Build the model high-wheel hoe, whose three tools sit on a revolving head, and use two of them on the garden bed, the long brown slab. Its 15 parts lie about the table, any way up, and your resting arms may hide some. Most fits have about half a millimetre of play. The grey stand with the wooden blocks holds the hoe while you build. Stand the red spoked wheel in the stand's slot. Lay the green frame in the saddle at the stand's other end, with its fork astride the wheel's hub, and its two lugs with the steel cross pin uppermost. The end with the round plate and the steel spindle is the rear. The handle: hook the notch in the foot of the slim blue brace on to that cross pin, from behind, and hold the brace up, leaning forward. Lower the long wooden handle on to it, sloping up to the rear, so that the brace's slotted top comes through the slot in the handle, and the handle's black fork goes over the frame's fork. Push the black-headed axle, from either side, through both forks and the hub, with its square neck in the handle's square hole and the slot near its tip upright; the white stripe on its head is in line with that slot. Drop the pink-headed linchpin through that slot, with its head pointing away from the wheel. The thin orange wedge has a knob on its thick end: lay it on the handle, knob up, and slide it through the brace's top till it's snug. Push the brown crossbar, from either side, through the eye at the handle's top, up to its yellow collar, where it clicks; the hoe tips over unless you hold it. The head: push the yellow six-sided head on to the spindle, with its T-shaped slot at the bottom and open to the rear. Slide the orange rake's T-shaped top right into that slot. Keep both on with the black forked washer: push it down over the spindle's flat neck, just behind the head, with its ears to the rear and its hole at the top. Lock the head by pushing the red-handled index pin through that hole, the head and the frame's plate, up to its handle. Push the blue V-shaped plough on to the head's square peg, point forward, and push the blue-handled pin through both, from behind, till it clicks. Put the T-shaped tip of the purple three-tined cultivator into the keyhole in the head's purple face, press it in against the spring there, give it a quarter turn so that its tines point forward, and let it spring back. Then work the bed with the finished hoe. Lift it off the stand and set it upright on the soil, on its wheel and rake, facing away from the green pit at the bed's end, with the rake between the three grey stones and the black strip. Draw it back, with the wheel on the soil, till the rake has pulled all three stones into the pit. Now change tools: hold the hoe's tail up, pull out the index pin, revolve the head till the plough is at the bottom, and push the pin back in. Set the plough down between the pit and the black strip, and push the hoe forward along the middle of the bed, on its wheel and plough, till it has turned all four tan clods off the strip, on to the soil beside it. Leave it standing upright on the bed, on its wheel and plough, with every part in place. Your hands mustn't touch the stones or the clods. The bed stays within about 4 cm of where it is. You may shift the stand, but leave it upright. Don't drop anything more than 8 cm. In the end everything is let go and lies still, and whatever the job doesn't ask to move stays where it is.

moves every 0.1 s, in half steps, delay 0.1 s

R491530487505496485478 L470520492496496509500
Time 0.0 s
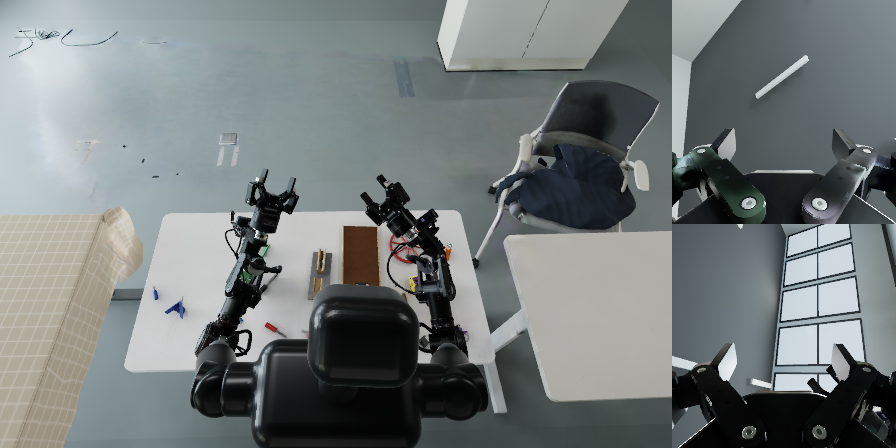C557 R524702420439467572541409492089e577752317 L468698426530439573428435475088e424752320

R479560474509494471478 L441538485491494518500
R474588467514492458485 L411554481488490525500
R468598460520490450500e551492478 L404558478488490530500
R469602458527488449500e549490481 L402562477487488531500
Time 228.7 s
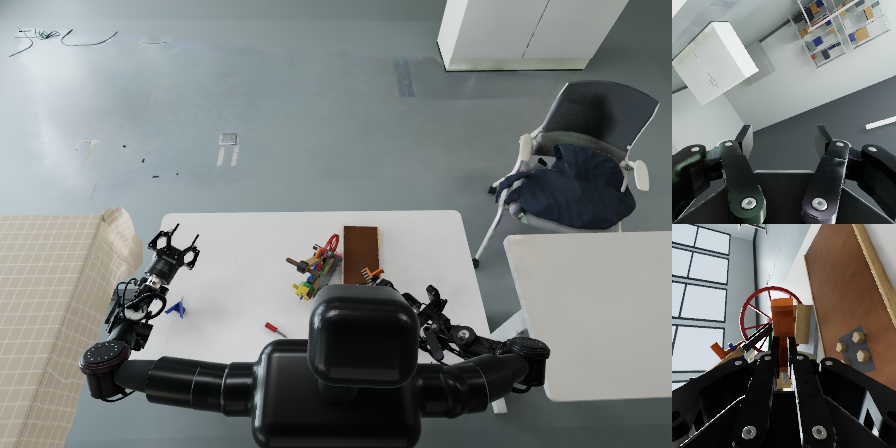C557 R530780380440527575466406506010e614729301 L394746408532500595420447527061e381711296

R412480424529476496492
R409490422525474494492
R407510426526472488492
R407524431528470484492
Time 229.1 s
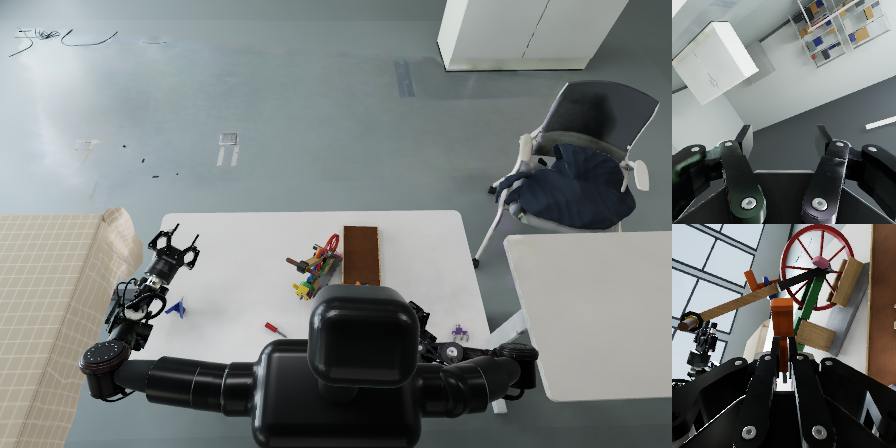C557 R511777363427515567461410478010e610735301 L394746408532500595420447527061e381711296

R409544445531470477492e453552506
R412560457534470470492e446554505
R421574480538474463492
R426578493544474459492
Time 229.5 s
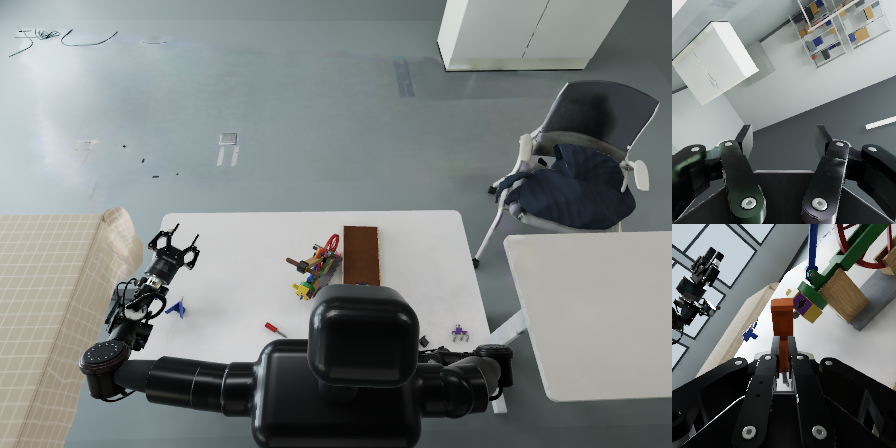C557 R492787351417516553453429448010e600745304 L394746408532500595420447527061e381711296

R434568512549476459492
R440562527549480459492e433524532
R448548539550482462492e436518527
R455538547550484466492
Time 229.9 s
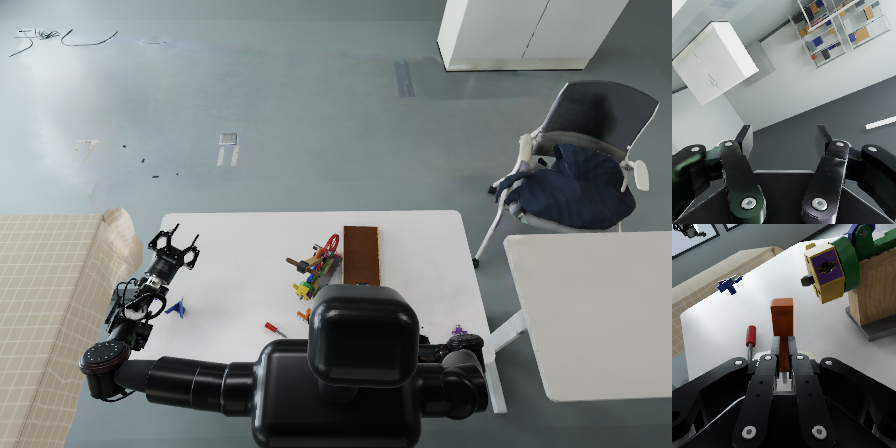C557 R479803353414524545449468420010e587750312 L394746408532500595420447527061e381711296

R468522547539488474492
R480512541528492483492
R501504540515496492492
R512498539
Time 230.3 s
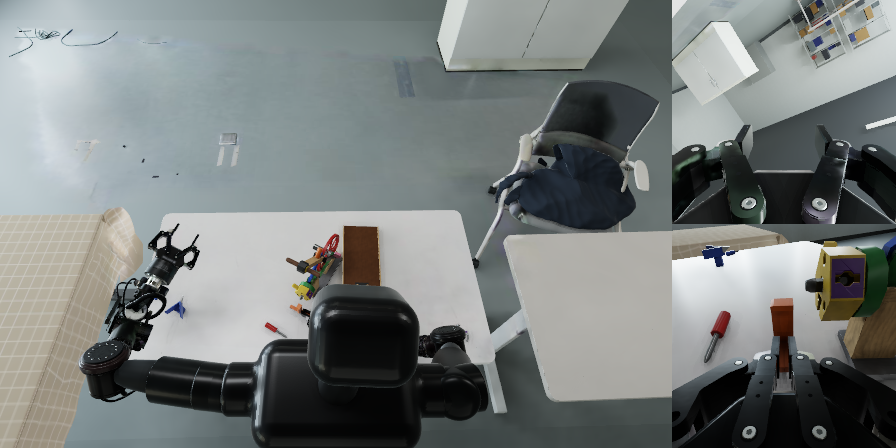C557 R474808362415527545453498412010e578751317 L394746408532500595420447527061e381711296

R509496527
R503496512
R499496502
R498496504
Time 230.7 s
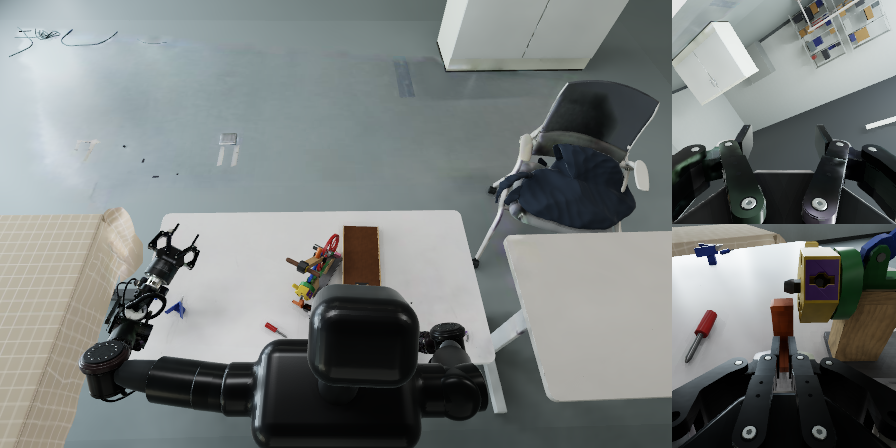C557 R476808366415527545453499412010e578750318 L394746408532500595420447527061e381711296

R498496504
R498496504
R498496504
R498496504
R499496502
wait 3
R499498502
R497496501499500497492
R499496502
hold
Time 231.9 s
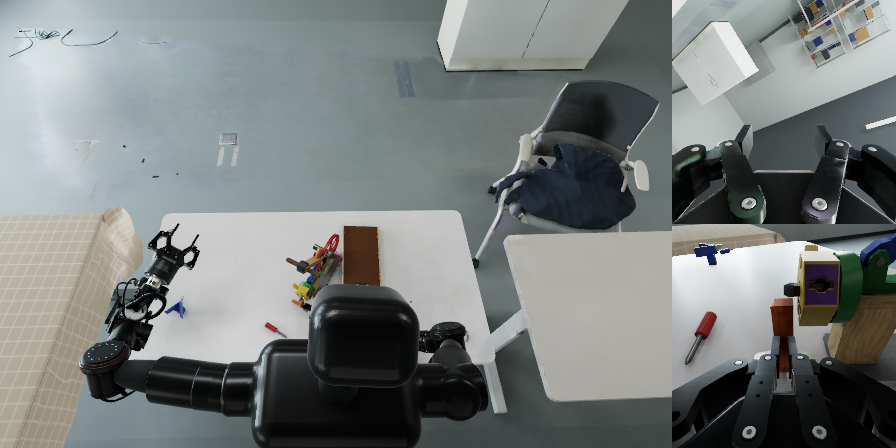C557 R475808366415528545453499412010e578750319 L394746408532500595420447527061e381711296

R503500504
R502500505
R504500506
R505502509
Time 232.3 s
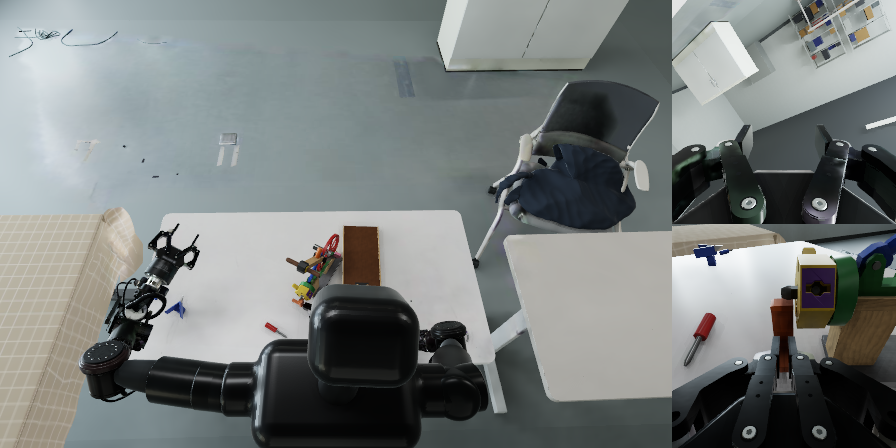C557 R476807366415528545453499412010e578749319 L394746408532500595420447527061e381711296

R505502509
R503500508
R505498509
R506498512
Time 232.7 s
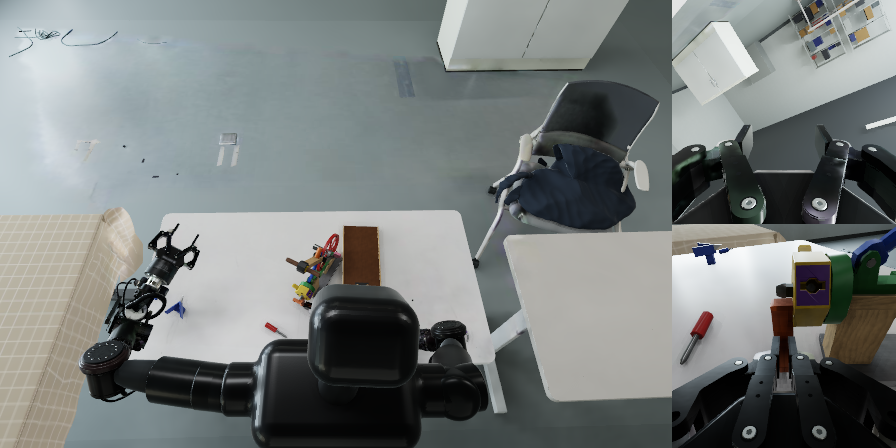C557 R476808367415528544453499412010e578749319 L394746408532500595420447527061e381711296

R504498511
R505498509
R505498509
R503498508
R503498508
R503498508
R503498508
R503498508
R504500506
R504500506
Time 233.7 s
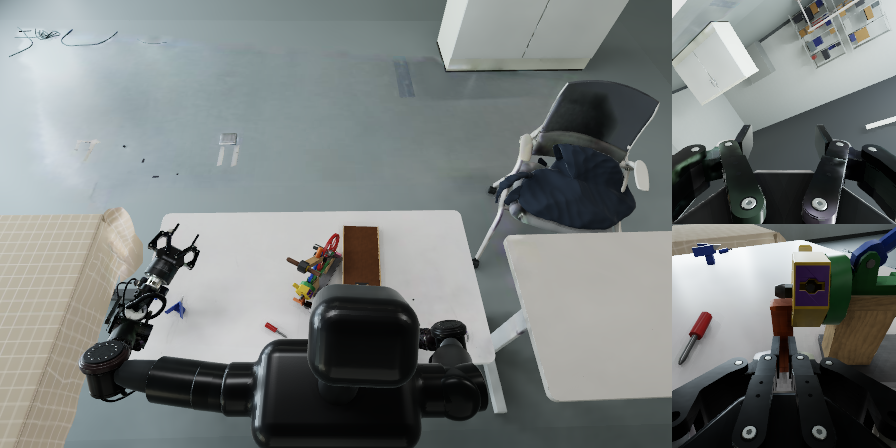C557 R477808368415528544453499412010e578749320 L394746408532500595420447527061e381711296

R501498503
R497498496
R497500496
R498500495
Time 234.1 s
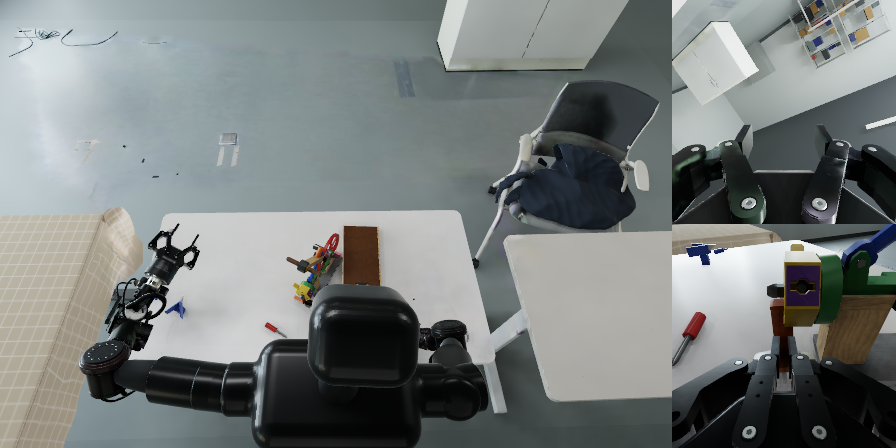C557 R477808369416528546452499412010e578749320 L394746408532500595420447527061e381711296

R496498494
R496498494
R496500494
R496500494
R498500499
R502500505
R503498508
R503498508
R502498505
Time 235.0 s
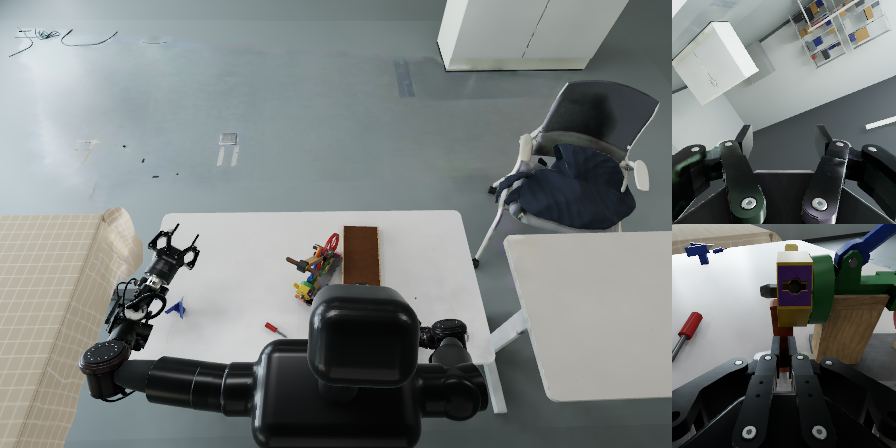C557 R478808371415528545453499412010e578748320 L394746408532500595420447527061e381711296

hold
hold
hold
R498498499500500500514
R500500500500500500509
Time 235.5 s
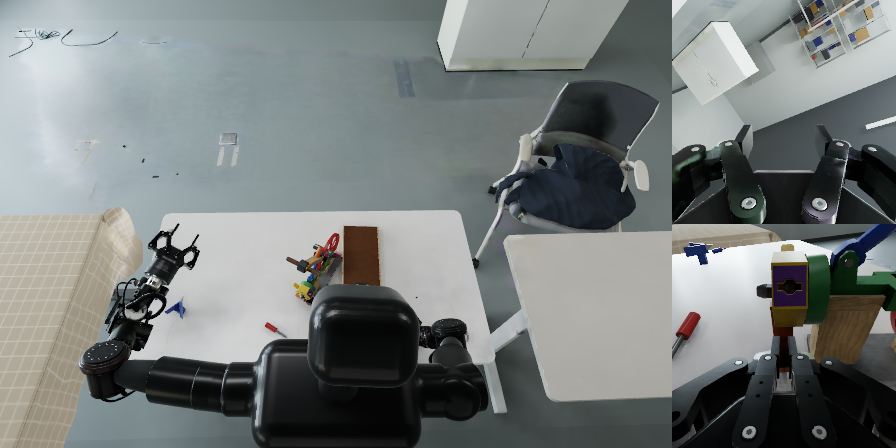C557 R478808371415528545453499412011e578748320 L394746408532500595420447527061e381711296

R499500497500500500506
R499504493
R499506493
R499506493
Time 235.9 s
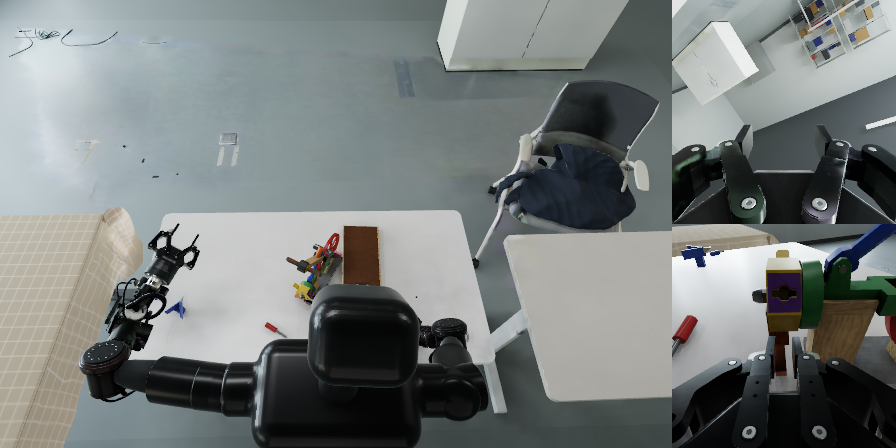C557 R478807372416528546452499412018e578748320 L394746408532500595420447527061e381711296

R499506493
R497506492
R497506492
R497506492
R497504492
R498504490
R499504493
R501506494
R501506494
R501506494
R501506494
R500506496
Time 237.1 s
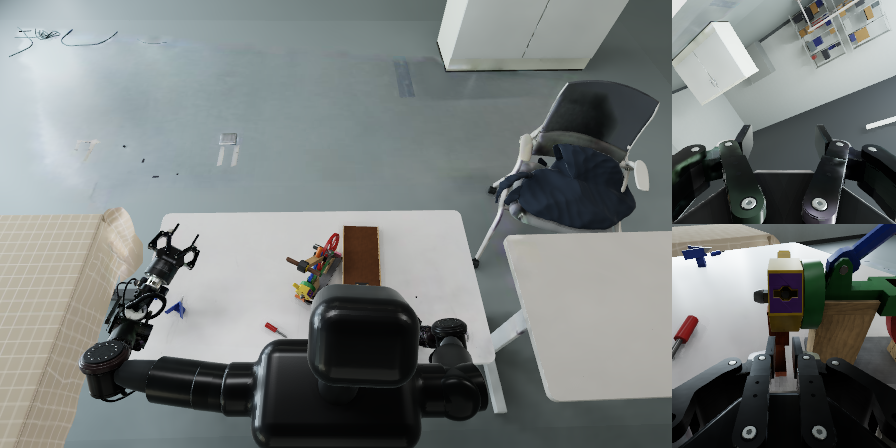C557 R478807372416528546452499412018e578748320 L394746408532500595420447527061e381711296

R500504496
hold
hold
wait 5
R500500500500500500482
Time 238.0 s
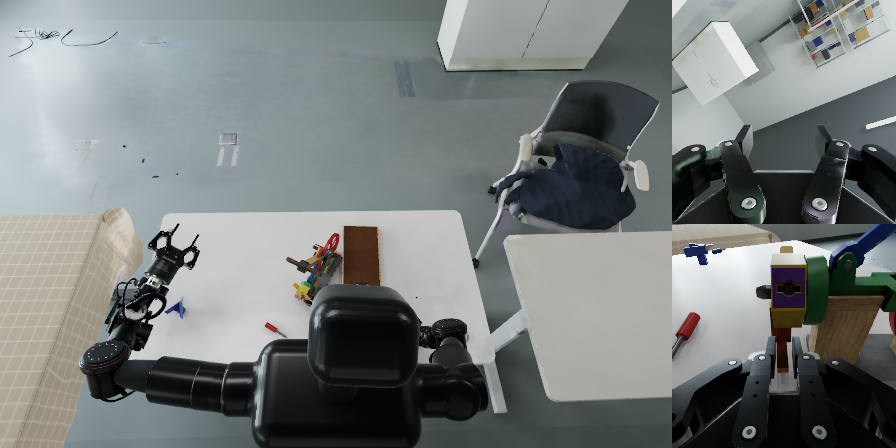C557 R478807371416528545452499412018e579748320 L394746408532500595420447527061e381711296

R500500500500500500482
R500500500500500500492
R499500502500500500492
R499500502500500500492
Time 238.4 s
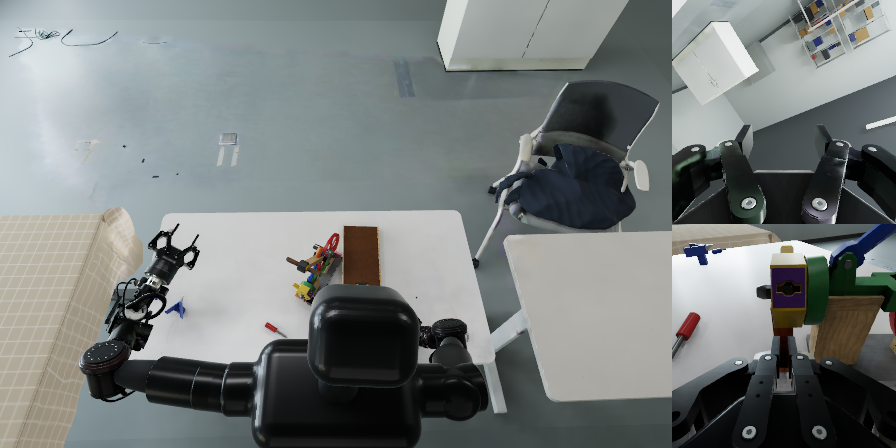C557 R478807371415528545452499412010e578748320 L394746408532500595420447527061e381711296

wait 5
R503500504
R504500506
R504500506
R504500506
R503500504
